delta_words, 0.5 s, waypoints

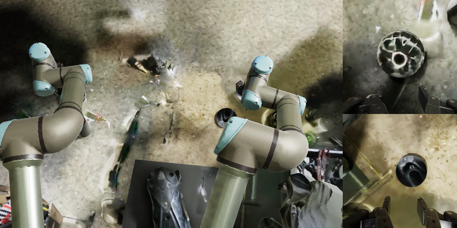R 319 1563 678, -5 100 -5, -62 1 78, 45. L -518 1611 790, -3 100 4, -33 3 -94, 56. Camera 1724, 0 93 37, 100 0 0

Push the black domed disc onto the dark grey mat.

R left 2 down 70 away 26 tipnear 2 cw 3 tipleft 2 close 1 L left 24 down 17 away 8 ccw 3 close 1
